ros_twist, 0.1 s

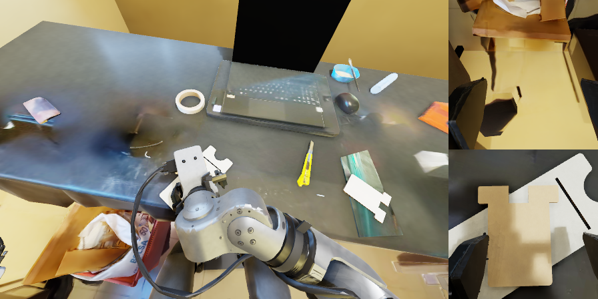R 244 44 38, 55 15 -82, 29 -96 2, 79. L 93 473 9, 8 32 -94, -98 19 -1, 78. Camera 153 3 381, 45 -6 -89, -4 -100 5

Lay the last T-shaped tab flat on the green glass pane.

right_twist: {linear: {x: 0.000, y: 0.000, z: 0.000}, angular: {x: 0.01, y: -0.02, z: 0.00}}
right_gripper: {position: 0.080}
left_twist: {linear: {x: 0.007, y: -0.012, z: 0.036}, angular: {x: 0.00, y: 0.00, z: 0.00}}
left_gripper: {position: 0.080}
